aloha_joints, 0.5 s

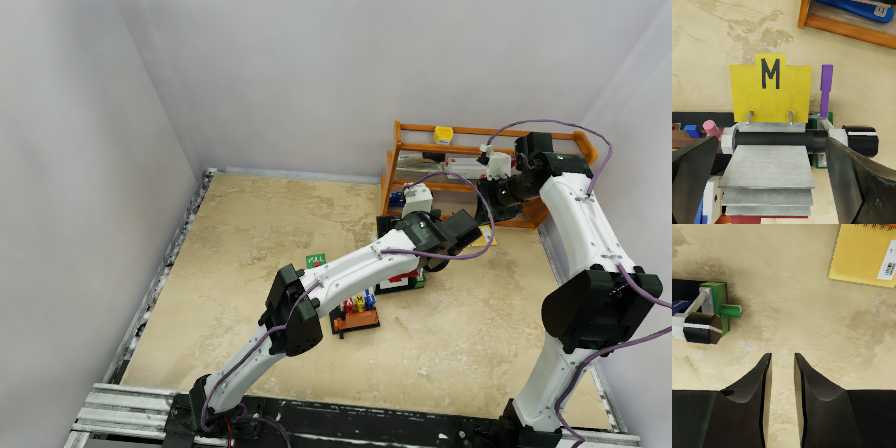R joints 3 116 118 -68 -13 -14, 448 -270 202, 41 24 -88, 31 -94 -11, 17. L joints -59 136 139 -69 -51 -59, 374 -70 190, 80 21 -57, 25 -97 0, 88. Camera -83 53 819, 62 4 -79, 8 -100 2
[-1.030, 2.374, 2.432, -1.198, -0.898, -1.028, 0.99, 0.055, 2.016, 2.068, -1.179, -0.230, -0.237, 0.20]

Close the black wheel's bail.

[-1.044, 2.360, 2.418, -1.224, -0.905, -1.056, 1.00, 0.055, 2.016, 2.068, -1.179, -0.230, -0.237, 0.21]
